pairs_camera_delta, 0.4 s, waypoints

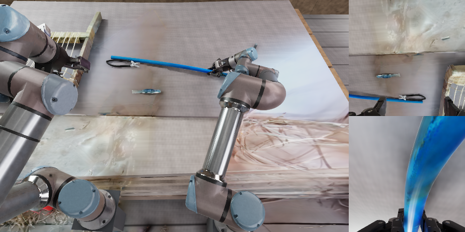R 230 -293 1405, -67 17 72, -18 91 -38, 26. L -348 -161 738, 1 9 100, -100 -6 1, 88. Camera 1063, 2 -55 -84

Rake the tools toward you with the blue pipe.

R: position x=+2 y=+11 z=-9 rotation rx=+0.5 ry=-4.1 rz=-6.8 grip=-26
